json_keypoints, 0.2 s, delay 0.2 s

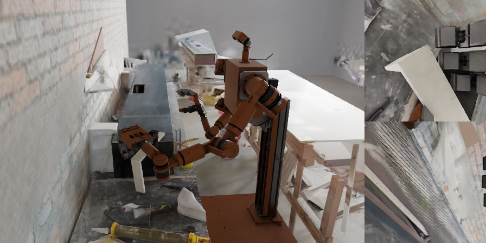R 332 -434 245, 92 -2 -39, 2 100 0, 114, tips -129 -30 147, -226 -162 111, -204 -195 108, -176 -221 95. L 613 307 231, -17 -10 -98, 95 -28 -14, 30, tips -134 57 131, -149 119 119, -107 130 122, -73 143 109. Camera 565 1836 960, -10 -93 -34, -99 11 0
{"right": {"points": [221.6, -431.3, 292.0, 330.5, -500.8, 245.0, 333.7, -366.8, 245.3], "thumb": [-129.2, -30.5, 147.1], "index": [-226.2, -162.1, 111.2], "middle": [-204.2, -195.2, 107.6], "ring": [-176.3, -221.0, 95.1]}, "left": {"points": [633.1, 318.4, 348.4, 636.9, 299.9, 227.3, 589.0, 314.0, 234.1], "thumb": [-134.0, 57.2, 130.7], "index": [-148.9, 118.6, 118.7], "middle": [-107.2, 129.7, 122.1], "ring": [-72.8, 142.7, 108.9]}}

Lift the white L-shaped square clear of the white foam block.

{"right": {"points": [221.8, -431.5, 292.0, 330.7, -501.0, 245.0, 333.9, -367.1, 245.3], "thumb": [-128.9, -29.9, 147.3], "index": [-225.4, -161.6, 111.9], "middle": [-203.9, -195.0, 107.8], "ring": [-176.0, -220.9, 95.4]}, "left": {"points": [633.5, 317.4, 339.4, 635.6, 299.1, 218.3, 589.4, 312.7, 225.3], "thumb": [-134.1, 57.3, 130.6], "index": [-149.6, 119.3, 119.2], "middle": [-107.6, 130.1, 122.2], "ring": [-72.6, 142.5, 108.9]}}
